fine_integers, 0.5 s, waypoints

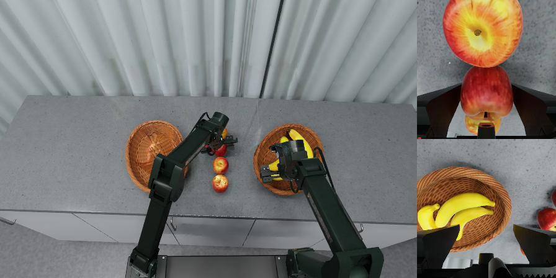R 296 -213 154, 41 5 -91, -12 99 0, 83. L 463 -4 43, 26 -18 -95, -2 98 -19, 65. Camera -93 22 976, 55 2 -84, 0 -100 -2
29579,-21270,15386,-1684,27143,314,8280,46348,-435,4341,-600,28647,-2760,6534

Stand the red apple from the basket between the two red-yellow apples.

29598,-21282,15381,-1683,27124,287,8380,46348,-1021,3343,-492,28656,-2937,8378
